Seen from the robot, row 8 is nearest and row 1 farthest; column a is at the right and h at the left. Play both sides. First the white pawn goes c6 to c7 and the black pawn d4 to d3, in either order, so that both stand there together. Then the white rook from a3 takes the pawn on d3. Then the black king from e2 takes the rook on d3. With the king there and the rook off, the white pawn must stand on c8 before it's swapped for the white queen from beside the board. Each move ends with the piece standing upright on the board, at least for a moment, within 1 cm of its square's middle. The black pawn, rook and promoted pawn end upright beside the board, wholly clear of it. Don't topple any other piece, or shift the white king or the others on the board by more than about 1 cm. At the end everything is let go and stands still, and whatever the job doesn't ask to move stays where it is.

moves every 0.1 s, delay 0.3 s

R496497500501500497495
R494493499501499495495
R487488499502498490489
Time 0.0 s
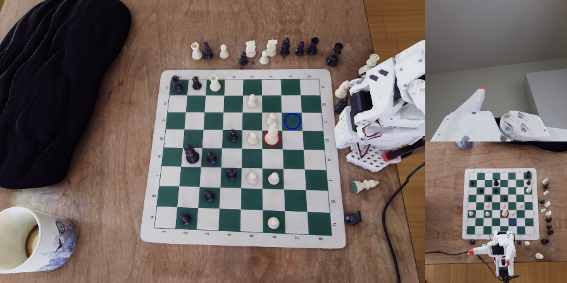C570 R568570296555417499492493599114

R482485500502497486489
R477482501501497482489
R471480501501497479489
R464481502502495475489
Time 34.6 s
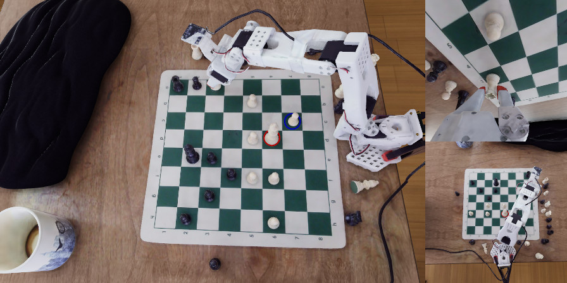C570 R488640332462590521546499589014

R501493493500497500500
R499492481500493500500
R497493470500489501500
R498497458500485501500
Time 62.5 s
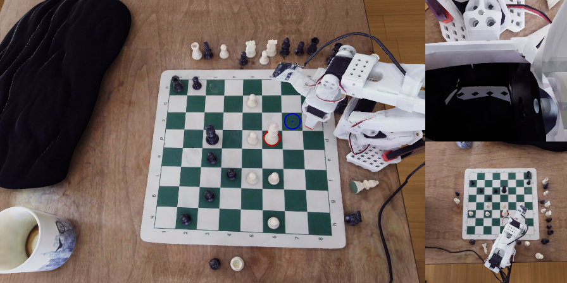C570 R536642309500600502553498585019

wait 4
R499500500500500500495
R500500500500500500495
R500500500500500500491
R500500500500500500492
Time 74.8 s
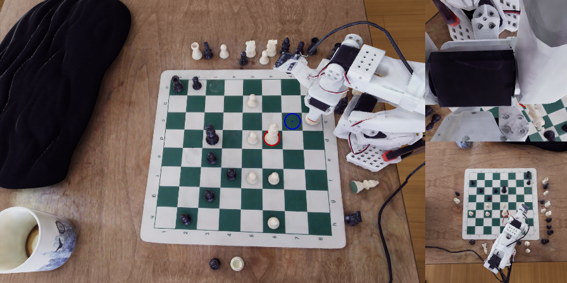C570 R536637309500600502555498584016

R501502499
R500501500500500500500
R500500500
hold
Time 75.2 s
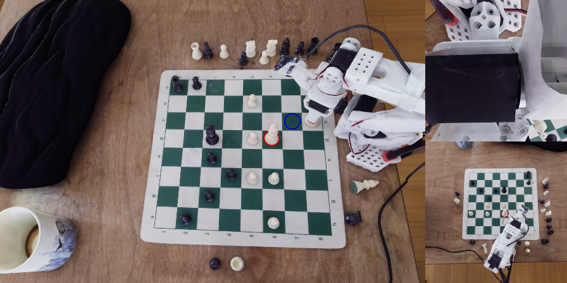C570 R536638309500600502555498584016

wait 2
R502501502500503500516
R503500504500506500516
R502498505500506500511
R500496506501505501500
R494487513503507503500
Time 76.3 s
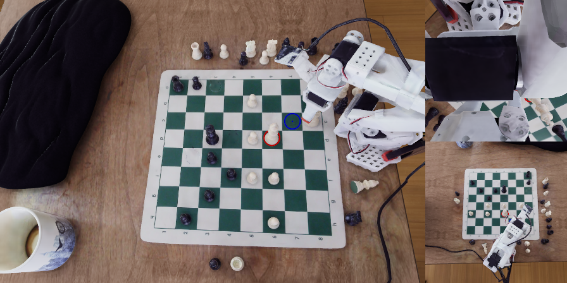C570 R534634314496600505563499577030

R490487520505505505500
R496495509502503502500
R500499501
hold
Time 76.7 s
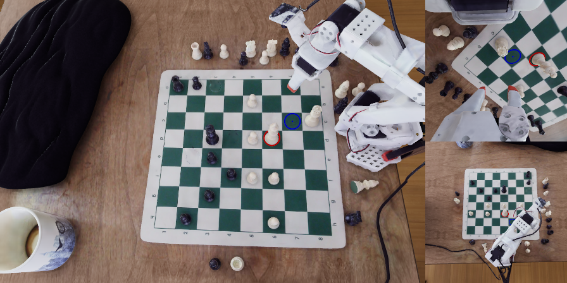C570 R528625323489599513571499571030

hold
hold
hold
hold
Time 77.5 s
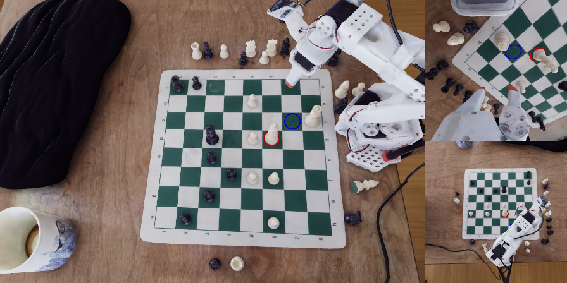C570 R528625324489598513571499571030

hold
hold
hold
hold
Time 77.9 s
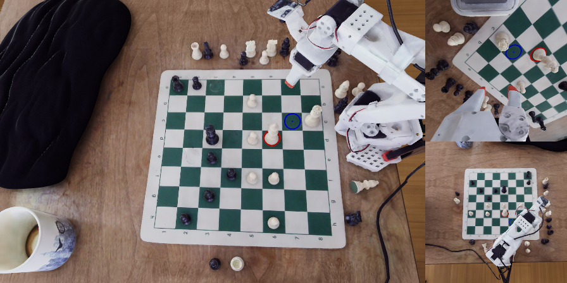C570 R528625324489598513571499571030

hold
hold
hold
hold
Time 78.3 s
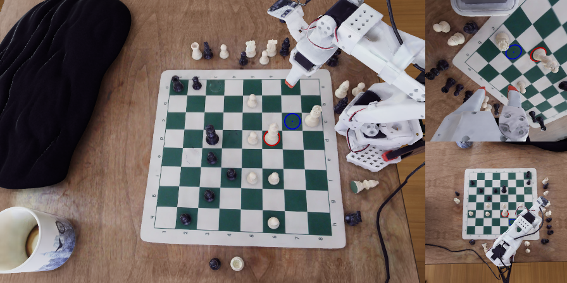C570 R528625324489598513571499570030

done
